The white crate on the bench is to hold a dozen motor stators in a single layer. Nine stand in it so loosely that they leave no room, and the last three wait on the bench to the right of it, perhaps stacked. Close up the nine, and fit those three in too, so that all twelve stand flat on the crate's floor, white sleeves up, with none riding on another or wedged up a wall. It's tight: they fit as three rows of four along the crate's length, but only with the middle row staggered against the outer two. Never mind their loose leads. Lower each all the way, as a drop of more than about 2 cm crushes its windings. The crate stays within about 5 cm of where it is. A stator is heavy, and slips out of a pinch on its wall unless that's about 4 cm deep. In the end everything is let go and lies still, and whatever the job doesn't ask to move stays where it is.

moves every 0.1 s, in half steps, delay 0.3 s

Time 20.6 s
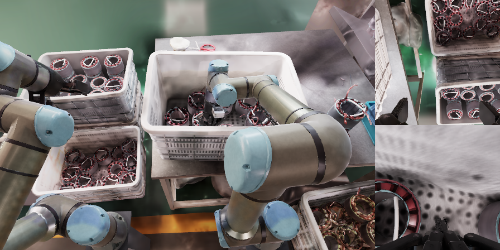C557 R528719380494595469401490488000 L403642374501588547400500501088

hold
hold
hold
hold
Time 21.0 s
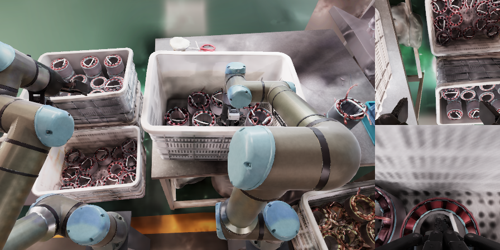C557 R544720377499594467400500502000 L403642374501588547400500501088

R500512500
R500522500
R500532500
R500532500
R500532500
R500530498
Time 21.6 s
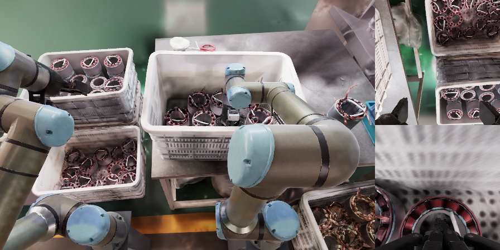C557 R544722378499594467400500502000 L403642374501588547400500501088

R500526490
R499524482
R501514476
R501506474
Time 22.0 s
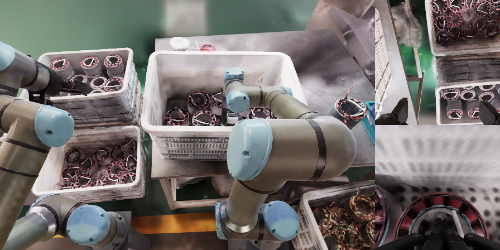C557 R544728378499594467400500502000 L403642374501588547400500501088

R505498470
R507500470
R507500472
R505500480
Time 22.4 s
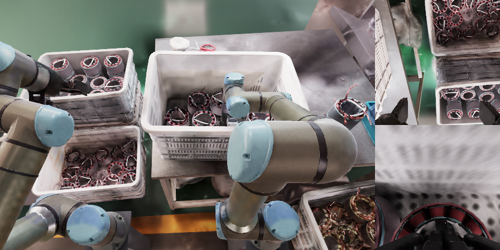C557 R544730374499594467400500502000 L403642374501588547400500501088

R503500484
R503500486
R502500488
R502500492
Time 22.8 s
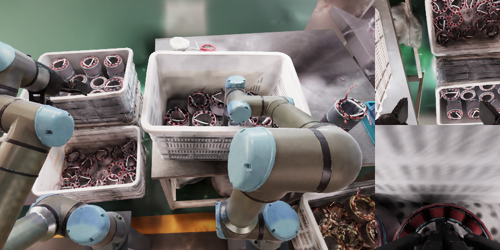C557 R545730370499594467400500502000 L403642374501588547400500501088

R502498496
R502498498
R502484500
R502470504
